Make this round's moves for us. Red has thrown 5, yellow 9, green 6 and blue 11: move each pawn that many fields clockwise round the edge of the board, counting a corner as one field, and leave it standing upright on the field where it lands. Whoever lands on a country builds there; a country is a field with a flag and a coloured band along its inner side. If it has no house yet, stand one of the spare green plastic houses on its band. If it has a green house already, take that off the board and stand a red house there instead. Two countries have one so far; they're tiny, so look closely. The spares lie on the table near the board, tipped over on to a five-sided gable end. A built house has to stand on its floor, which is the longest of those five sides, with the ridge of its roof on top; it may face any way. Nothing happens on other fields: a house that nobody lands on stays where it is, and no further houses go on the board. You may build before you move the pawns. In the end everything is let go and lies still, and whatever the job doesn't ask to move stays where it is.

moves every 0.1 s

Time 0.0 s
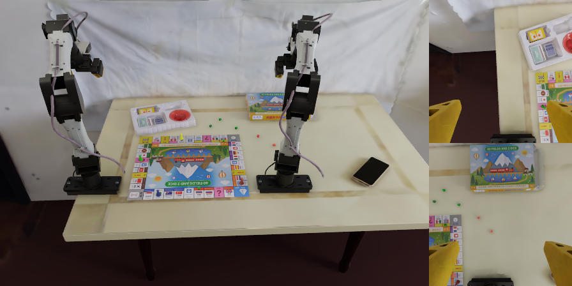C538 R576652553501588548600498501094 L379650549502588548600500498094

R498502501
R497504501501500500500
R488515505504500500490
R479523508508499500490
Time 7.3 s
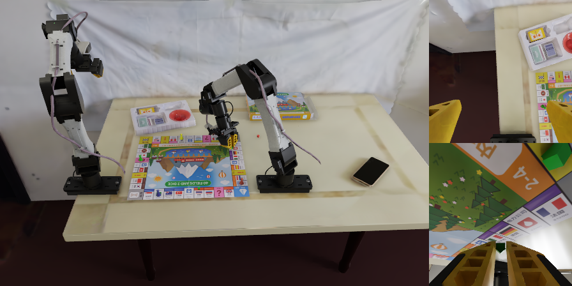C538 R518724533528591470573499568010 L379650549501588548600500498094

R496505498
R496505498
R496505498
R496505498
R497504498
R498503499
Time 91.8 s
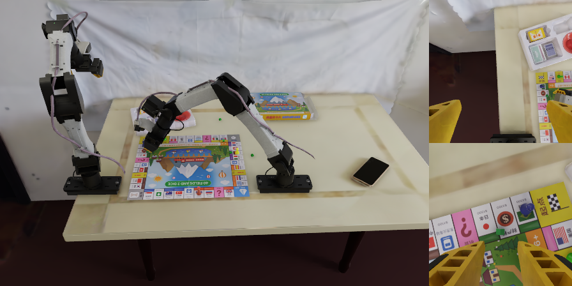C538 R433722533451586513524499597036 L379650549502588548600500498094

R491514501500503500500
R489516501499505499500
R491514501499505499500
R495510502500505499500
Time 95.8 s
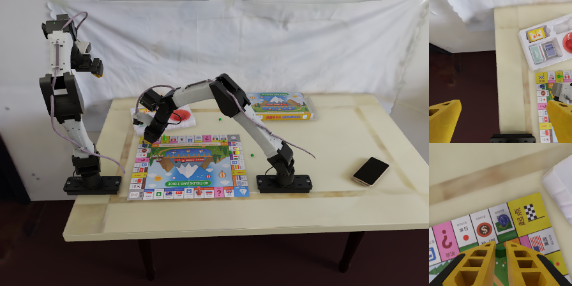C538 R432721542453587514526498596010 L379650549502588548600500498094

R494511512500494502491
R492513503499495502491
R491506501499496503491
R491499502500497503491
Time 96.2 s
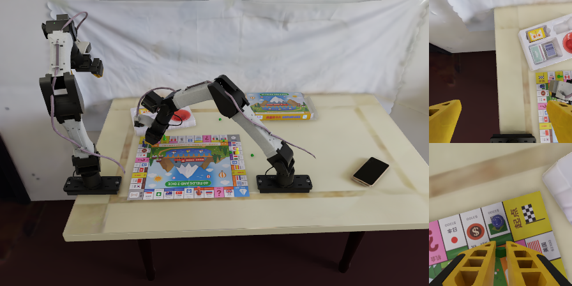C538 R432724543453587513523498597010 L379650549502588548600500498094

R493499502500498503491
R493498503500498503491
R494499503499499503491
R494499502
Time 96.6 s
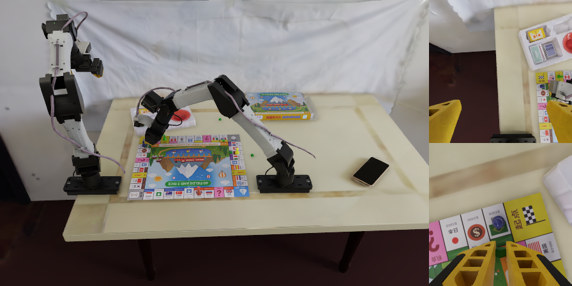C538 R431724543452587512522498597010 L379650549502588548600500498094

R495499502
R496499503
R497498503
R498498502
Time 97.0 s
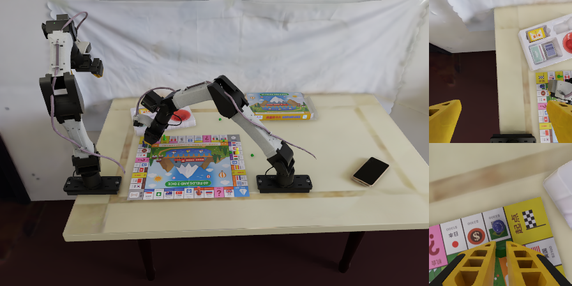C538 R430724544451586511522500598010 L379650549502588548600500498094

hold
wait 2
R500504500
R500509500
R501513499
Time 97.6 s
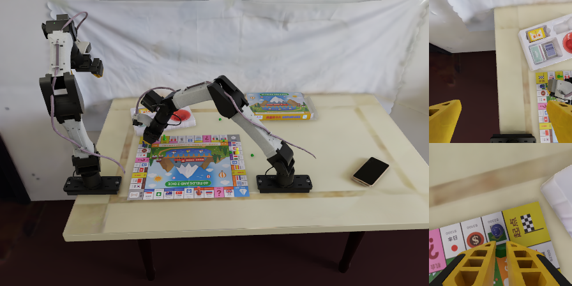C538 R429724545449585512522499598010 L379650549502588548600500498094

R504516498500500497491
R506516497499500497491
R506513497499500497491
R506511497499500497491
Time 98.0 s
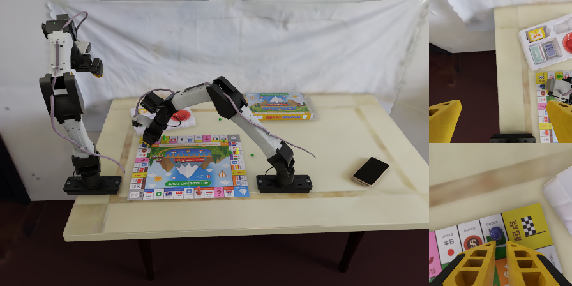C538 R429725545449585512522499598010 L379650549502588548600500498094

R507511496499500497491
R507511496499500497491
R507511496499500497491
R506509497499500497491
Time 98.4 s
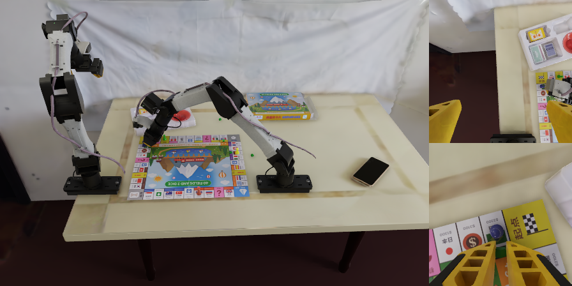C538 R429727545450586512522499598010 L379650549502588548600500498094

R504506498
R503504498
R503503499
R501502499
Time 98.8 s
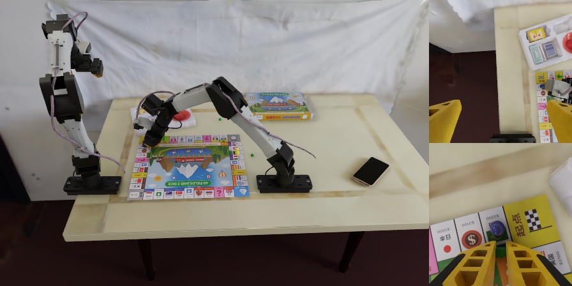C538 R430728544451586511522500598010 L379650549502588548600500498094

R500500500
hold
R500500500501500500526
R500500500501500500526
R500500500501500500518
